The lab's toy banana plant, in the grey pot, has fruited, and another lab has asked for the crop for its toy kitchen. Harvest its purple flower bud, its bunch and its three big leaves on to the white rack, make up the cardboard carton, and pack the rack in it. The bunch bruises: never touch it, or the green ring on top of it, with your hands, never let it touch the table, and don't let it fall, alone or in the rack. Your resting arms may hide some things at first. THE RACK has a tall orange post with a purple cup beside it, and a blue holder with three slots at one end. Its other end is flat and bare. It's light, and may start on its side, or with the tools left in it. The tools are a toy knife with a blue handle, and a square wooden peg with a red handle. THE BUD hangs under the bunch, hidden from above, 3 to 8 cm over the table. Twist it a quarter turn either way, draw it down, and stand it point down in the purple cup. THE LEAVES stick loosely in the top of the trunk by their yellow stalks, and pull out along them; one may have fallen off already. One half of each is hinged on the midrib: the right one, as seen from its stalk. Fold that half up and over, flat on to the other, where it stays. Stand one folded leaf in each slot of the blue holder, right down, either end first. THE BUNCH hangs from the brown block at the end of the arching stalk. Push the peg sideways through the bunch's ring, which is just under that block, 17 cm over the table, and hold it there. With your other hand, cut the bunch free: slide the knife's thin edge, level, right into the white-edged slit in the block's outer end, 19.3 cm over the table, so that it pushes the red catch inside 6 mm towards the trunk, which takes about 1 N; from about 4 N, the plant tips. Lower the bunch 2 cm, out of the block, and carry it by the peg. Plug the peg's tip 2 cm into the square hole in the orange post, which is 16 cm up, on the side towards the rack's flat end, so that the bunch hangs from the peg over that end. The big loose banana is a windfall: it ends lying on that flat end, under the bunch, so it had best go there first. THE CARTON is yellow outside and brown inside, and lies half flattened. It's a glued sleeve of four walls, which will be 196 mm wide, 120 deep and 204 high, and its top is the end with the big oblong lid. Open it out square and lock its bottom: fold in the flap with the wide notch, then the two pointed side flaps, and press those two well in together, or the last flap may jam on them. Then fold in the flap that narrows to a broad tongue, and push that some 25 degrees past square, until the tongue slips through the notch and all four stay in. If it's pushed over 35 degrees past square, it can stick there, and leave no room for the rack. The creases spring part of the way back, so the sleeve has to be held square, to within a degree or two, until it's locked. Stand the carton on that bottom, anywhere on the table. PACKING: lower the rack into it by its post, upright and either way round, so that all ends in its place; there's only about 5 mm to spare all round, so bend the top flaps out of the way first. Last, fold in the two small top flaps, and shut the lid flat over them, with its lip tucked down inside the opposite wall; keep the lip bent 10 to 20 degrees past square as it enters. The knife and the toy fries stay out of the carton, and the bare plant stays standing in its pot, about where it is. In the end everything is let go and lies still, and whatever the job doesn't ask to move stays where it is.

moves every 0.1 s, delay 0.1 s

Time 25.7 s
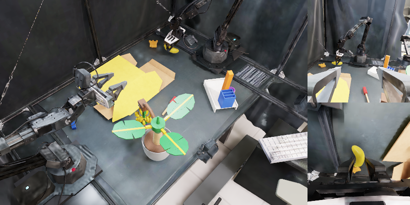C551 R519721521487599509441500419027 L465655402568500573427510568063

R496484460499486499490
R499485460499486499490
R502486460499486500490
R504485458499486500490
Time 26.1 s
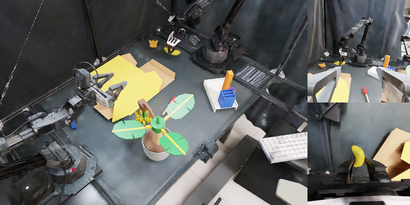C551 R520717509489599507455501411027 L465655402568500573427510568063

R501489471499490501490
R504489472498490500490
R508487469498489500490
R512485461498486500490
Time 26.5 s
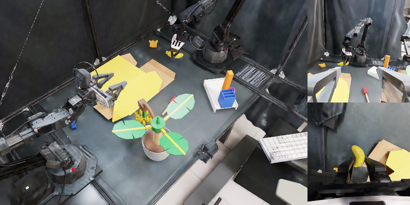C551 R523715499490599505467501406027 L465655402568500573427510568063

R507488471498490501490
R510488473498491501490
R514487471498490501490
R520486464498486500490
